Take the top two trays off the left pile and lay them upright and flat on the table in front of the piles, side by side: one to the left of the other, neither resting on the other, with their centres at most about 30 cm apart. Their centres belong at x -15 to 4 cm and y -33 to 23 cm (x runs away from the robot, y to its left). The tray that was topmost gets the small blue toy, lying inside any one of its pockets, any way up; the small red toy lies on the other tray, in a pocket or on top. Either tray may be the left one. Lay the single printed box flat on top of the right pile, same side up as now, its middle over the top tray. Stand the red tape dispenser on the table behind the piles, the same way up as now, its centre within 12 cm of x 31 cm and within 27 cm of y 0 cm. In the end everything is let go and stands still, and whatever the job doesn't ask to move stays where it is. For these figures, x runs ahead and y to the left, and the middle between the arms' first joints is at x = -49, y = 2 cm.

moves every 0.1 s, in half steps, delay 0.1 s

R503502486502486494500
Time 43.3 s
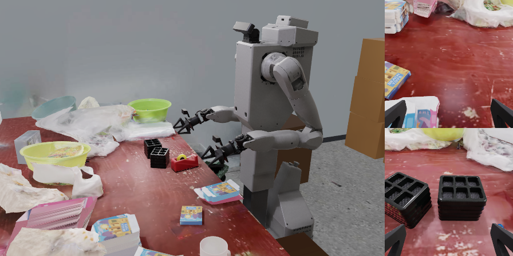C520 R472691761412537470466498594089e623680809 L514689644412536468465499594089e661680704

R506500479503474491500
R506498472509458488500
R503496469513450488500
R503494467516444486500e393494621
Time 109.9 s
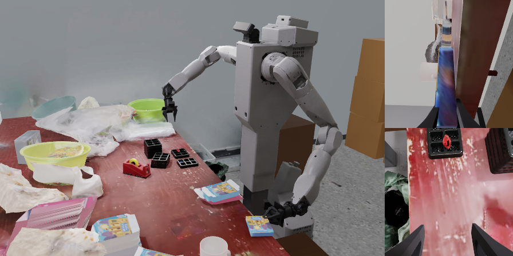C520 R463693809514582445403500475049e538596887 L575728578413499451499600501016e677672680

L503500499500500500495
L503500499500498500495
L503474499500498500506
L501448498
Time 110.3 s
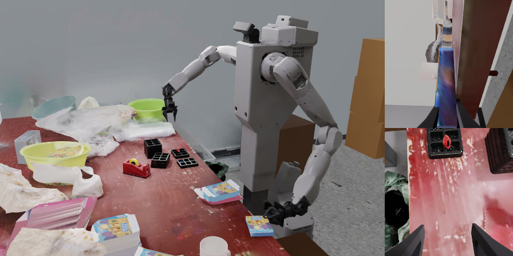C520 R463693809514582445403500475049e538596887 L575728578413500451499600501016e677672681

L500422500498502499500
L494414506497504501500
L475414521499508502500
L462418529500508500500
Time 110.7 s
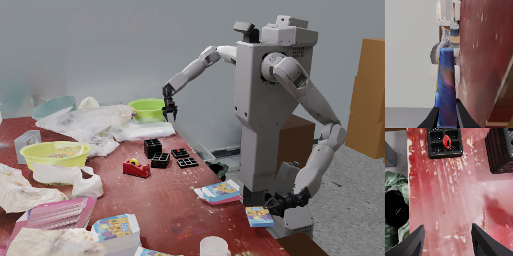C520 R463693809514582445403500475049e538596887 L574714578412500452500600500016e682669682

L444420544500510500500
L429422555499512502500e496504522
L418432568499514502500e485514524
L411440576499514502500
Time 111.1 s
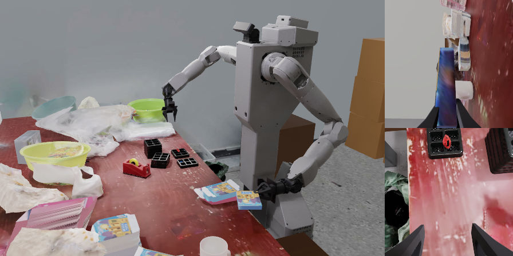C520 R463693809514582445403500475049e538596887 L563700587409501459501600501016e684667684

L404446582499516504500
L405448580499516504500
L407456581499518502500
L406458583497518501500
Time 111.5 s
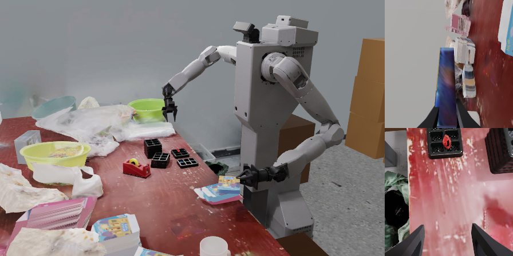C520 R463693809514582445403500475049e538596887 L544691605405501470501600502016e680670687

L407462586497518501500
L407464588499518504500
L410466591499520504500
L410468589497520501500
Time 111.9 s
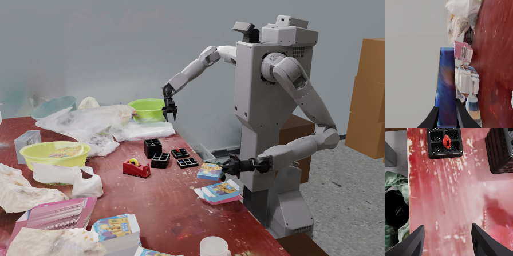C520 R463693809514582445403500475049e538596887 L526686624401501484501600502016e674674686

L412470590497518501500
L414472592499518504500
L416476597499520504500e449524475
L418480598499520502500e446522472
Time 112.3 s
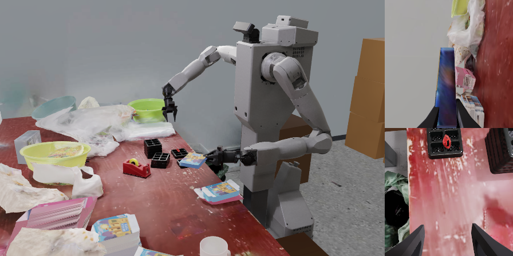C520 R463693809514582445403500475049e538596887 L508682645400500498500600502016e665679683

L420484597497520501500
L421484595497520501500
L422490597499520502500
L423490602499520502500
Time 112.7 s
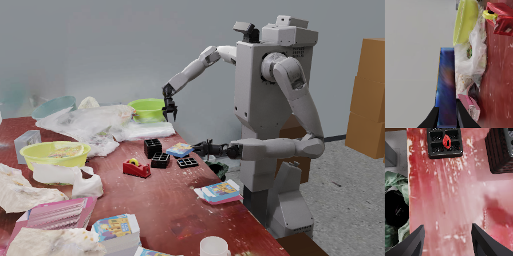C520 R463693809514582445403500475049e538596887 L493679666401500513500600500016e654683680

L425492607499518502500
L428492606499518502500
L431496609501518503500e427516501
L433498610501518503500e425514501
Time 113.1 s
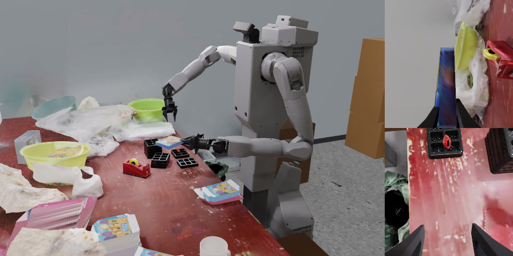C520 R463693809514582445403500475049e538596887 L479679689404500527500600500016e640687682

L435502608499518502500
L437504605499516502500
L438506612499516502500
L444508620500516500500
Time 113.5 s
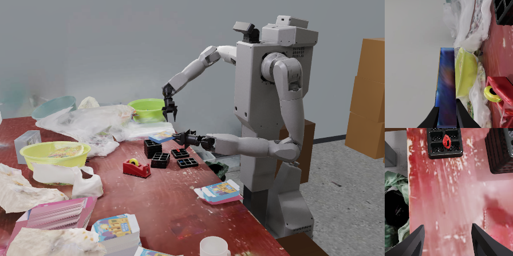C520 R463693809514582445403500475049e538596887 L467681712408500539500600500016e626689685

L448512620502516501500
L449516618501514503500
L455526618499514502500e431496520
L458534617500512500500e431494515
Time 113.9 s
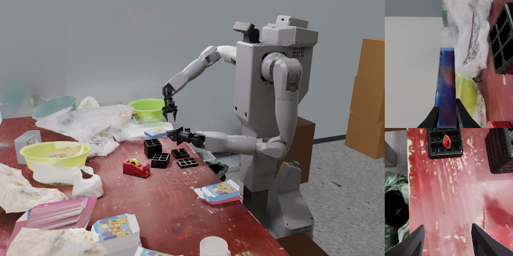C520 R463693809514582445403500475049e538596887 L458685737413500550500600500016e613690692

L468544595500510500500
L473556569500508500500
L482558538
L492556523e475496487
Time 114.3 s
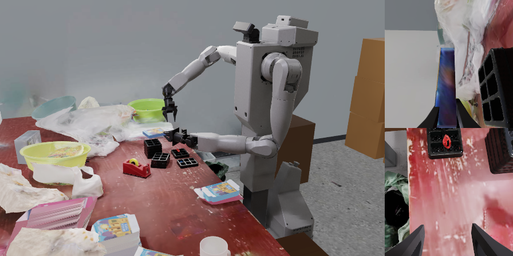C520 R463693809514582445403500475049e538596887 L453695756417500556500600500016e603689695

L496532505e486498480
L498508495
L493496485
L495496492
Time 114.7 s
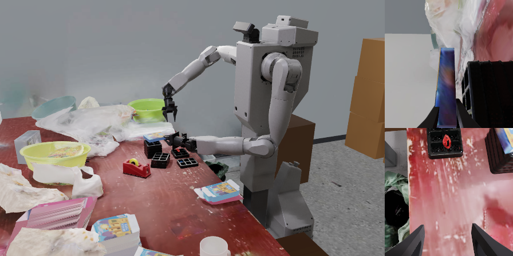C520 R463693809514582445403500475049e538596887 L453702760418501557501600499016e600688695

L498496495
L498498495
L498498495
L499498496
L499498496
L499498496
L499498496
L499498496
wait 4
L499510497
L499520496
L499526496
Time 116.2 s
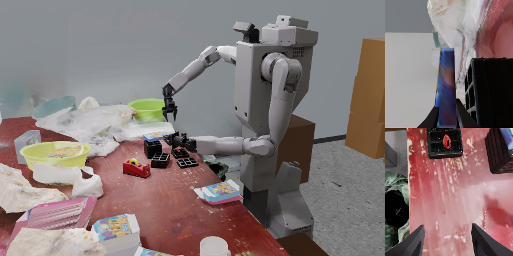C520 R463693809514582445403500475049e538596887 L452701759418499557499600501016e600688694

L499528497e489498483
L498516499e491498484
L499504497
L497502497
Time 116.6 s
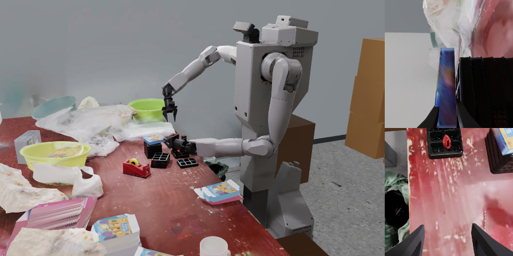C520 R463693809514582445403500475049e538596887 L453706758418500557501600500016e599688692

hold
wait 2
L497504501
L497510503
L497508503500500500532
